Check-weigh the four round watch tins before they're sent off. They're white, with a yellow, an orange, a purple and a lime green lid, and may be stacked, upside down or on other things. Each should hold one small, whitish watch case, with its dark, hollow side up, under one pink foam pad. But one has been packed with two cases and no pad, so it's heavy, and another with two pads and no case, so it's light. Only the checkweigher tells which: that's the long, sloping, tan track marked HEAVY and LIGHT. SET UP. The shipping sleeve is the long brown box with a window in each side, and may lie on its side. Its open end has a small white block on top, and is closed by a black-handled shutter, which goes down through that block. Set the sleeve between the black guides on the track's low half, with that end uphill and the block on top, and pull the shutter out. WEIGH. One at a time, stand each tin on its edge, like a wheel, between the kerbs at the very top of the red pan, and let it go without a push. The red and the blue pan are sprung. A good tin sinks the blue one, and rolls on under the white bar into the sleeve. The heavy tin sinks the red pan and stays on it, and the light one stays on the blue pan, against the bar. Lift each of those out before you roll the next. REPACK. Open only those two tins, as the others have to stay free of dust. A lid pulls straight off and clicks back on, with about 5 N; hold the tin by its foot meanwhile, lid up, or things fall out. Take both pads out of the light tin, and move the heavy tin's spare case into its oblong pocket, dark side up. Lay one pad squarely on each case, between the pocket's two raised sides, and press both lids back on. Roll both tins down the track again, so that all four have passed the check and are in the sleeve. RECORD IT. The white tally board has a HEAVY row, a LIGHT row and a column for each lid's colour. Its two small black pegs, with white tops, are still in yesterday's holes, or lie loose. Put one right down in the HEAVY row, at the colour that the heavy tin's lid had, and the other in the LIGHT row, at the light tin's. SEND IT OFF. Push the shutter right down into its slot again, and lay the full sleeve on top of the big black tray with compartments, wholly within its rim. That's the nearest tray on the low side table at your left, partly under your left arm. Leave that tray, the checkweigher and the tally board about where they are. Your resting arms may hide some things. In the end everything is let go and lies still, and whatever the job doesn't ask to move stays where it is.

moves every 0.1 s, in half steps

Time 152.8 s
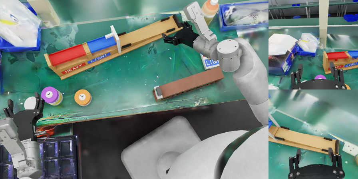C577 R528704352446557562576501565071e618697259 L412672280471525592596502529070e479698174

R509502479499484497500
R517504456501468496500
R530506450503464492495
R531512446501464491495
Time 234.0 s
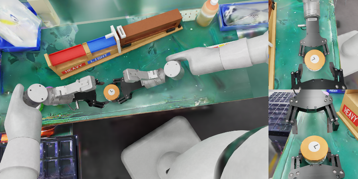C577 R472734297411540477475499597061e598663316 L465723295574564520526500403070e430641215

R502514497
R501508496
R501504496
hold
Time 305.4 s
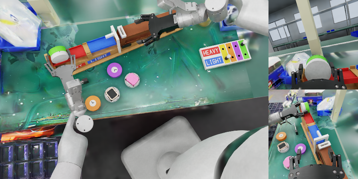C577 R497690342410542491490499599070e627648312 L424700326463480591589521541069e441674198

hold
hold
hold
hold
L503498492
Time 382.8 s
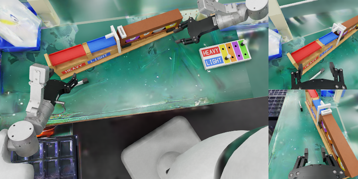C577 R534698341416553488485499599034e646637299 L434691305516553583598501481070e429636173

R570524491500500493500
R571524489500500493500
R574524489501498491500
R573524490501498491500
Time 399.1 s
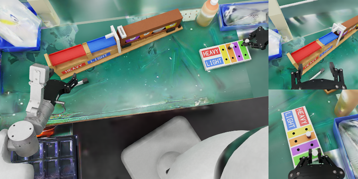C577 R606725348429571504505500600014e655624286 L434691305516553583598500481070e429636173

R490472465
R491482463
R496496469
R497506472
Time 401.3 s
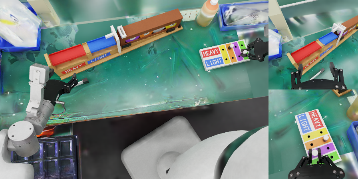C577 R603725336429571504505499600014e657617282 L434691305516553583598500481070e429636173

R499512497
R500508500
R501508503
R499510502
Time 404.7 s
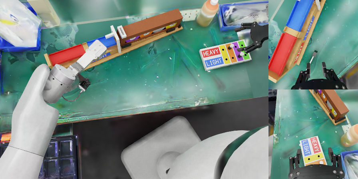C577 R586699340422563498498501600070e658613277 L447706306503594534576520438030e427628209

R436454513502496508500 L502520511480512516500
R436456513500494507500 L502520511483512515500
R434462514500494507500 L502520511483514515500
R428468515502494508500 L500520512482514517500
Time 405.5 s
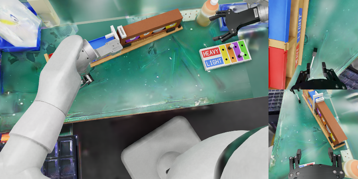C577 R560689345417556492491501600070e655624286 L447714309486599509559516420030e438621233

R425492516501494510500 L499520509483512515500
R425496516499496509500 L497520508483512515500
R425496516500496507500 L498522506482512517500
R425496516500494507500 L497522505482514517500
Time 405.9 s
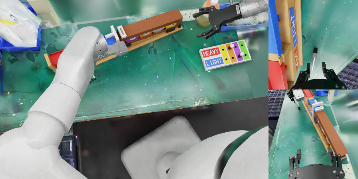C577 R546689348415552490488501599070e650633294 L447718310476597498550511414030e446620243

R422496516501494510500 L497522505482514517500
R424498515501494510500 L496522502481512514500
R426500514500494507500 L499524502481512514500
R426498514500496507500 L496524499483512515500
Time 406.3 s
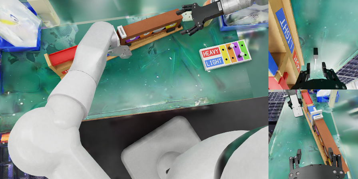C577 R532690351413548487485500599070e643642302 L446722311465593489541504409030e455622252

R432496513500496507500 L498524499484512513500
R453496510498496506500e469538518 L498516499489508510500
R461496508499496504500e472534513 L500508500495504504500
R466504504499498504500
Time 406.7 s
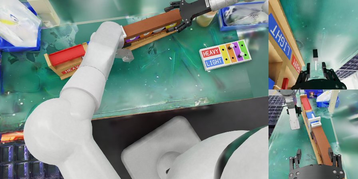C577 R523690353412545485482500598070e636648306 L446724311460590485537501407030e460624255

R467504503
R475500505499498504500
R480496506
R482498505 Le495512497
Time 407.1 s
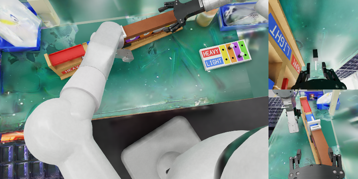C577 R518690354411543483482500598070e633651308 L445724311459590485536501407030e460624255

R483498503 Le494512498
R484498502 L503502499
R485498505501498503500
R486498503
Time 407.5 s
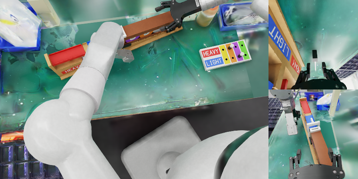C577 R515691354411542483481499598070e631652309 L446725311460590485536500407030e460625255

R492498502
R497496501
hold
hold
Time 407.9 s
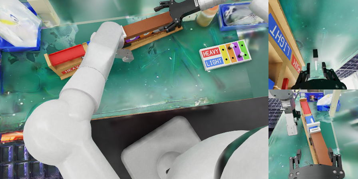C577 R515690354411542483481499598070e630652309 L446725311460590485536501407030e460626255

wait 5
L497514498
L493528496499498502500
L493534496
L494530498
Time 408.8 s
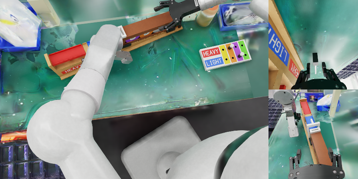C577 R515690355411542483480499598070e630652309 L444729310460590484538500407030e460629255

L496524499
L496520499
L497518501
L497516501
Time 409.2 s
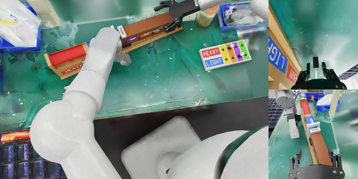C577 R515690355411542483480499598070e630652309 L444733310460590484538500407030e460632255

L497514501e495516497
L497512501e493516496
L502514497
L501508498500500500475
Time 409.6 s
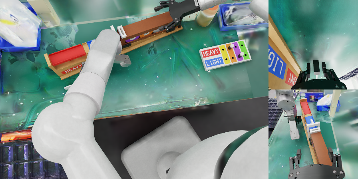C577 R515690355411542483480499598070e630652309 L443736310459590484537500407025e460635255

L500504500500500500475
L499500502502500501485
L501500503500502500493
L502500501501502498493
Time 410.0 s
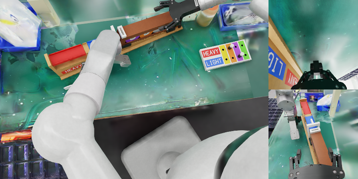C577 R515690355411542483480499598070e630652309 L443736310459590484537500407013e460635255

L502500501500500500493
hold
hold
hold
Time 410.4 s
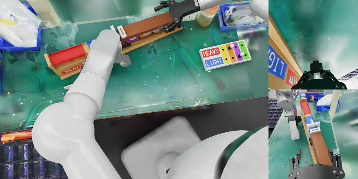C577 R515690355411542483480499598070e630652309 L443736310459590484537501407013e460635255

hold
L500494500
L500488500
L499474502
L497466501
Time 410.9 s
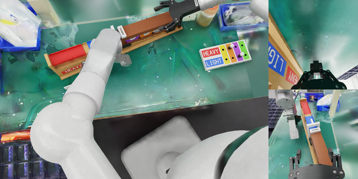C577 R515690355411542483480499598070e630652309 L443733310459590484537500407013e458633254

L499450504515492495490
L503436509529482493490
L506426516534478491490
L512430518534478489490
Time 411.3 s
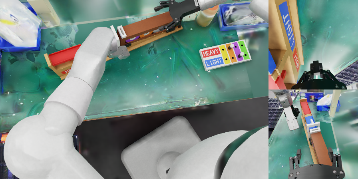C577 R515690355411542483480499598070e630652309 L445722311465594496549514414014e449625247

L514432519532480488490
L513432520533480490490
L516432523533478490490
L517432521534478489490
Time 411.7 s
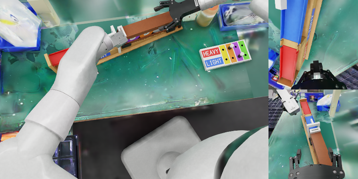C577 R515690355411542483480499598070e630652309 L448709315472595512564528428014e441622237

L518436519534478489490e481458464
L513432520532480492490
L511426524533478493490
L510426525535478494490
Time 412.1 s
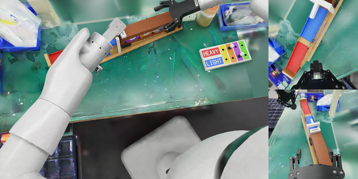C577 R515690355411542483480499598070e630652309 L452696319476592530576537447014e438616231

L516434527533478493490
L523438527533478490490
L530446531533480490490
L533450534531480489490e502480497
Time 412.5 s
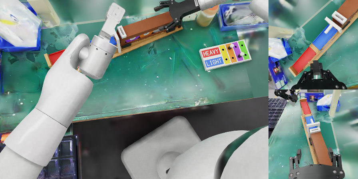C577 R515690355411542483480499598070e630652309 L457685324476585547586541470014e435618227

L539460540531480489490e512468508
L533462545532478495490
L544482546530480494490
L549494546532480492490
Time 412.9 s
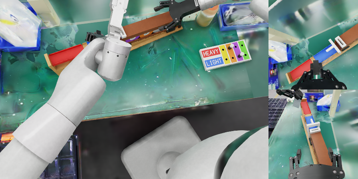C577 R515690355411542483480499598070e630652309 L464679334472574561592540495014e438616231

L551498546531480489490
L551498546528480490490
L551492546530480491490
L551488546531480489490
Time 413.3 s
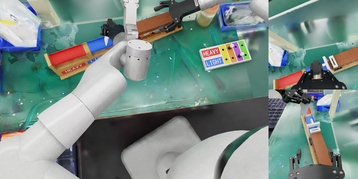C577 R515690355411542483480499598070e630652309 L474677343466561572593532517014e443622240

L532494528518490495490
L527496525515490495490
L522492529519486493490e530502531
L532496528519488493490e534498532
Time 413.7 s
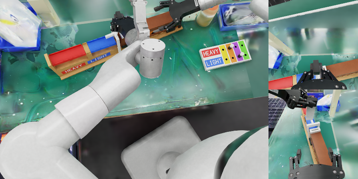C577 R515690355411542483480499598070e630652309 L480676349463553576593524529014e448625246

L515494517510492499490
L510504511510494499490
L505512508511492498490
L507520507508494498490e517500514
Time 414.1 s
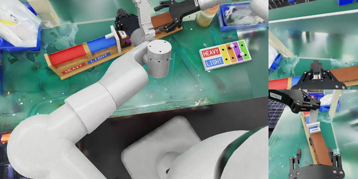C577 R515690355411542483480499598070e630652309 L482678351459548578591519536014e451626249

L506514506507494497490e517492514
L505508508507496500490
L503508507507496500490
L504512505508494498490
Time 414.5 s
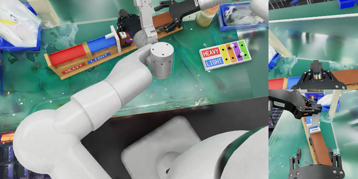C577 R515690355411542483480499598070e630652309 L483680353457544579590516540014e454627251

L502510504506494499490
L503506502e510490507
Le507484504
L499492504
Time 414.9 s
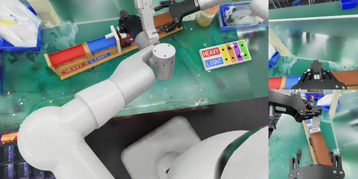C577 R515690355411542483480499598070e630652309 L484681353456544579590515542014e456627252

L499496502
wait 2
L501502498
L502508497501502498490
L502508497
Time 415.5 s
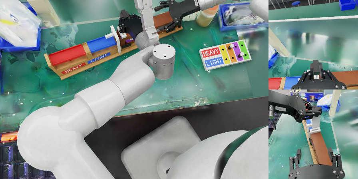C577 R515690355411542483480499598070e630652309 L484682353457543579590515541014e456626252

L499512497
L499514497e505490503
L498516496e507488504
L498508499
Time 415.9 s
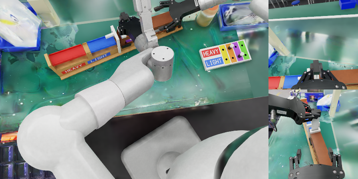C577 R515690355411542483480499598070e630652309 L484684352457543579590514541014e456626253

L498512499
L500514500
L498516499
L498514499
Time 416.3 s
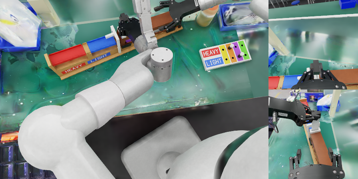C577 R515690355411542483480499598070e630652309 L484686352457543579590514541014e456626253

L498508499e507492504
L498504499e505490503
hold
hold
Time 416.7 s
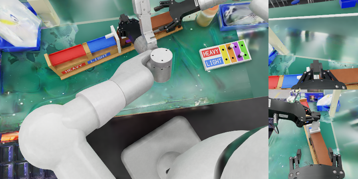C577 R515690355411542483480499598070e630652309 L484687352457543579590514541014e457626253

hold
L497520498
L495540497
L493554496
L493550496
